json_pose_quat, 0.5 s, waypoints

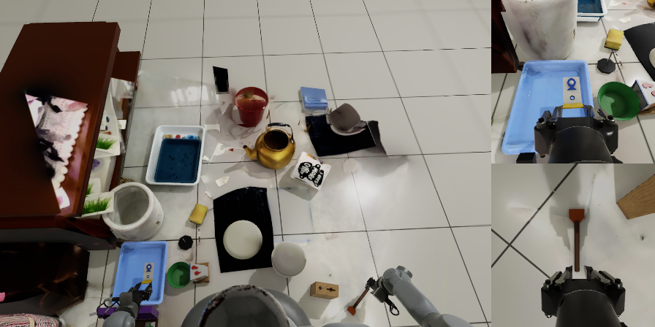R 194 -576 45, 0 0 -100, 73 68 0, 24. L 253 438 116, 57 0 -82, 0 -100 0, 43. Camera 66 -1 1542, 48 -2 -88, -4 -100 0
{"right": {"position": [0.194, -0.576, 0.045], "rotation": [0.000, -0.400, -0.917, -0.002], "gripper": 0.024}, "left": {"position": [0.253, 0.438, 0.116], "rotation": [0.002, 0.954, -0.001, 0.301], "gripper": 0.043}}

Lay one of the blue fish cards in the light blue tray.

{"right": {"rotation": [0.000, -0.399, -0.917, -0.001]}, "left": {"position": [0.284, 0.434, 0.072], "rotation": [0.000, 0.955, -0.002, 0.295], "gripper": 0.034}}
